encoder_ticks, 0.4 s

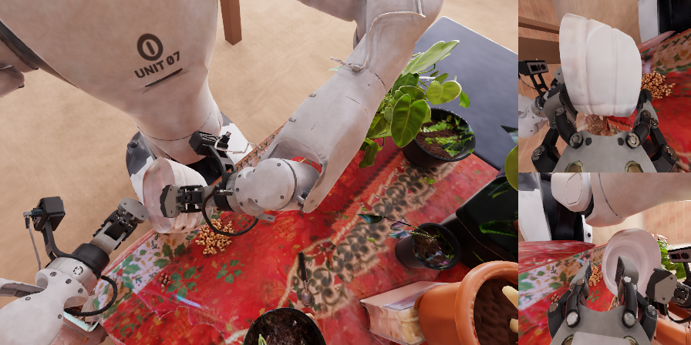R joints -137 41 110 -107 -106 5 -72, 212 -176 209, -60 62 -51, 12 70 70, 44. L joints -4 -64 14 -95 117 -20 52, 258 -71 213, -50 -60 -62, 11 67 -74, 105. Camera 482 -38 734, -35 22 -91, 54 84 0
488,2511,3300,836,841,2102,1234,44,2006,1314,2202,963,3374,1825,2641,105

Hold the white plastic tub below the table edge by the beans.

439,2538,3321,842,848,2110,1270,35,2006,1314,2202,963,3374,1825,2641,78
